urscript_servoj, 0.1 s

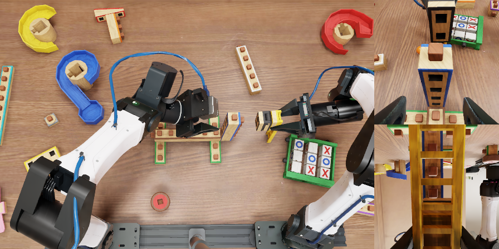R joints -19 115 72 -93 -61 42, 275 -194 156, -4 94 -35, -100 -3 1, 31. L joints -27 93 55 -14 50 44, 278 -38 170, 0 -87 -50, -100 -1 1, 49. Camera 26 42 910, 31 -2 -95, -1 -100 2
servoj([-0.3367, 2.0018, 1.2586, -1.6260, -1.0573, 0.7274]) # right
rq_move(170) # right
servoj([-0.4731, 1.6271, 0.9647, -0.2433, 0.8757, 0.7629]) # left
rq_move(122) # left

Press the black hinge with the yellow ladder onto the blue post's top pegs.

servoj([-0.3091, 1.9652, 1.2308, -1.5839, -1.1081, 0.7818]) # right
rq_move(255) # right
rq_move(119) # left
